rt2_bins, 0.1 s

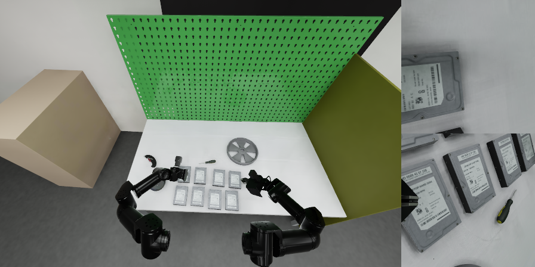R 437 -290 93, 38 62 -69, 85 -53 0, 0. L 492 213 72, 41 -6 -91, -13 -99 0, 107. Camera -51 15 1299, 62 3 -79, 4 -100 0

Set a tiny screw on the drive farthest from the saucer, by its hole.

0 128 128 128 128 128 128 255 124 139 129 128 129 119 0
